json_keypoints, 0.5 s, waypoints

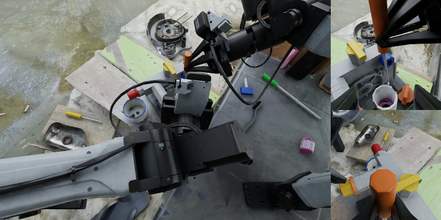R 309 -62 379, -5 86 -51, 100 7 1, 16. L 240 -52 359, 93 -11 -36, -11 -99 0, 55. Camera 54 0 692, 39 0 -92, 0 -100 0
{"right": {"points": [315.9, -165.3, 440.4, 291.8, -63.4, 379.2, 327.2, -60.9, 379.7]}, "left": {"points": [129.2, -39.4, 402.1, 236.0, -89.3, 358.6, 244.5, -14.6, 358.4]}}

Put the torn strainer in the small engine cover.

{"right": {"points": [314.0, -163.7, 439.2, 290.9, -58.4, 385.4, 310.8, -56.1, 385.1]}, "left": {"points": [128.1, -40.6, 402.1, 236.4, -88.8, 359.9, 243.8, -13.5, 360.9]}}
